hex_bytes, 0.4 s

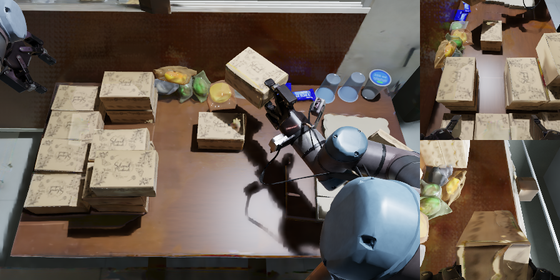R 162 730 568, -51 -5 86, 4 -100 -3, 73. L -400 646 537, 50 87 0, 0 0 -100, 87. Camera 947, 1 87 49, 100 -1 0

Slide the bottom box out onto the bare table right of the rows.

98F7F795180993C80F2BD7FB807808800800800000
